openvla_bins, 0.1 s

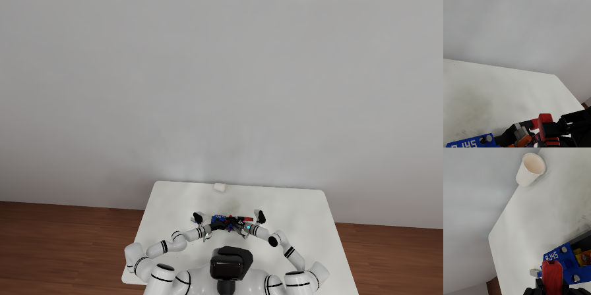R 45 464 1142, -72 0 70, 41 81 42, 21. L 29 476 1131, 75 6 66, 66 4 -75, 20. Camera 1338, 0 -66 -75

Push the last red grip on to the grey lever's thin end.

128 128 128 128 128 128 0 128 128 128 128 128 128 135
